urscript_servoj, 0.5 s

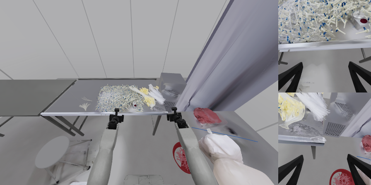R joints 5 -9 0 97 0 -39 1, 608 -288 151, 80 -7 -59, 2 -99 15, 89. L joints -5 8 0 -97 1 40 -1, 601 283 137, 78 7 -62, -1 -99 -13, 89. Torso joints -42. Base. Camera 156 61 873, 74 0 -67, 0 -100 0
servoj([0.0825, -0.1561, 0.0022, 1.7002, 0.0072, -0.6843, 0.0101]) # right
rq_move(2) # right
servoj([-0.0915, 0.1458, -0.0082, -1.6927, 0.0164, 0.7021, -0.0145]) # left
rq_move(2) # left
set_torso([-0.042])
set_base([0.000, 0.000, 0.0000])

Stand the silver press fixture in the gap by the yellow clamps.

set_base([0.024, 0.000, 0.0000])
